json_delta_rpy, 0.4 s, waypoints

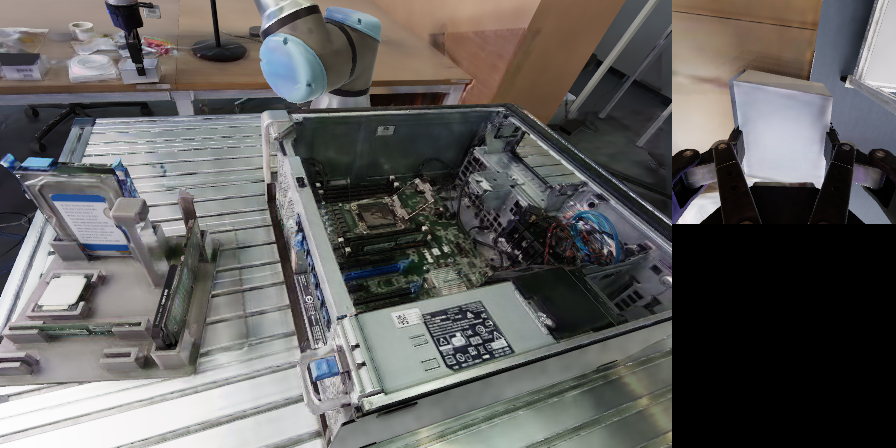R 486 -433 -37, -1 1 -100, -12 99 1, 65. Camera 267 689 418, -28 -63 -72, -95 28 12

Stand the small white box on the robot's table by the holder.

{"arm": {"position": {"x": 1.5, "y": 0.4, "z": 38.9}, "rotation": {"roll": -0.2, "pitch": -0.2, "yaw": 0.2}, "grip": 0.29}}
